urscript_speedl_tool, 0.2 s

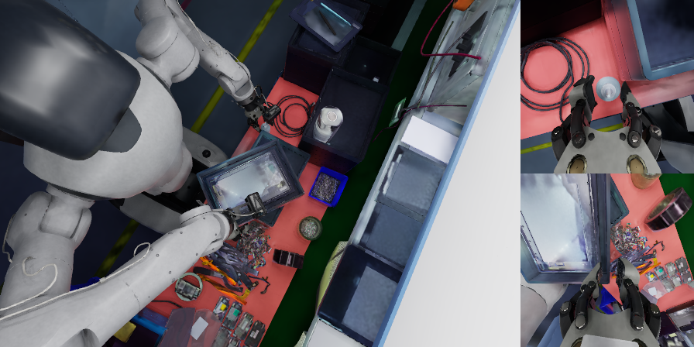R -66 860 47, 29 95 13, 42 0 -91, 25. L 20 1039 445, 46 77 -44, -69 0 -73, 43. Camera 1098, 0 97 23, 100 0 0

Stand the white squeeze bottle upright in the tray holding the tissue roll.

speedl(in_tool([0.000, 0.000, 0.000, 0.00, 0.00, 0.00]), a=5) # right
rq_move(199) # right
speedl(in_tool([0.001, -0.002, 0.000, 0.02, 0.00, -0.03]), a=5) # left
rq_move(202) # left
